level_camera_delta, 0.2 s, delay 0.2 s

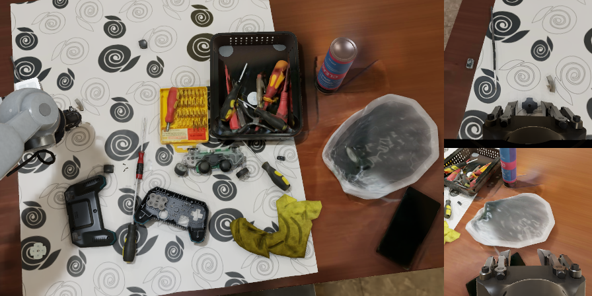R 434 998 194, -26 83 50, 87 -2 49, 48. L -345 1157 372, -10 95 29, 95 0 32, 42. Camera 1172, 0 96 26, 100 0 0

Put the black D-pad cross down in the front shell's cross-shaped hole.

R500500500500500500499 L501507497499500500501
